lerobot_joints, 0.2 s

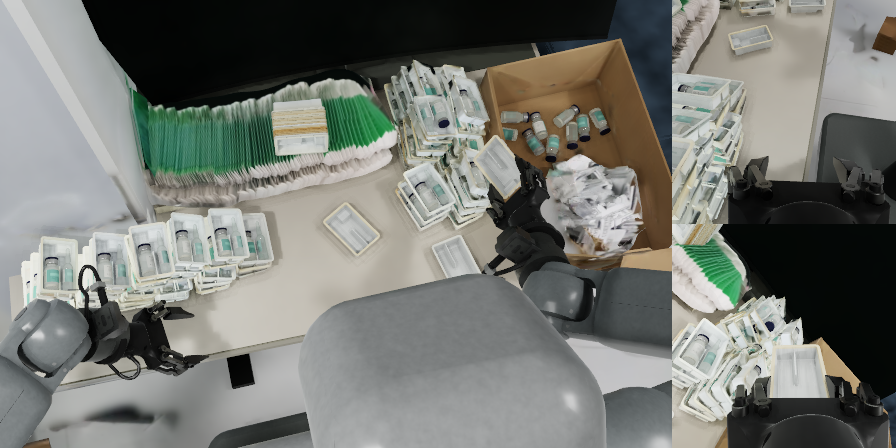R joints 24 6 -103 125 50 -22 49, 480 -363 203, 87 -13 -48, 30 -64 71, 60. L joints 37 -19 22 -108 -23 19 46, 347 185 107, 10 -59 -80, -99 -17 0, 74. Camera -18 38 1350, 38 -9 -92, -23 -97 0
{"right_j1.pos": 23.8, "right_j2.pos": 5.8, "right_j3.pos": -102.7, "right_j4.pos": 125.1, "right_j5.pos": 49.7, "right_j6.pos": -21.8, "right_j7.pos": 48.6, "right_grip.pos": 67, "left_j1.pos": 37.3, "left_j2.pos": -18.8, "left_j3.pos": 21.6, "left_j4.pos": -107.7, "left_j5.pos": -22.7, "left_j6.pos": 19.3, "left_j7.pos": 46.1, "left_grip.pos": 83}

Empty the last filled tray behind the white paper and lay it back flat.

{"right_j1.pos": 19.8, "right_j2.pos": 10.2, "right_j3.pos": -103.2, "right_j4.pos": 127.4, "right_j5.pos": 56.0, "right_j6.pos": -13.5, "right_j7.pos": 56.8, "right_grip.pos": 65, "left_j1.pos": 37.3, "left_j2.pos": -18.8, "left_j3.pos": 21.6, "left_j4.pos": -107.7, "left_j5.pos": -22.7, "left_j6.pos": 19.3, "left_j7.pos": 46.1, "left_grip.pos": 84}
